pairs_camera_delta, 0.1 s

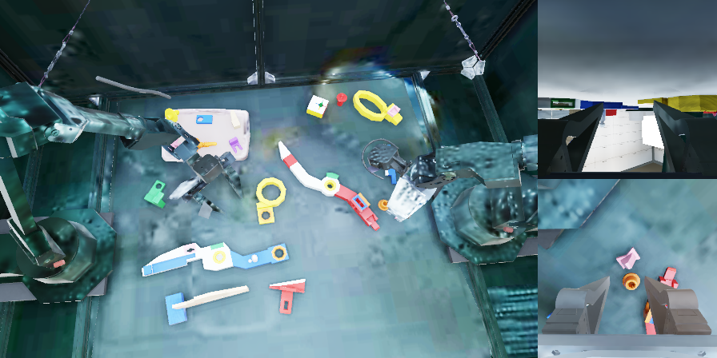R 299 52 772, -1 36 93, -65 70 -28, 41. L -93 56 814, 60 76 25, 71 -65 25, 55. Camera 795, -1 -37 -93

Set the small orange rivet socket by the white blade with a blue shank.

R: position x=-11 y=+0 z=+13 rotation rx=-0.4 ry=+1.3 rz=-1.0 grip=-1 | L: position x=+0 y=+0 z=+0 rotation rx=+0.0 ry=+0.0 rz=+0.1
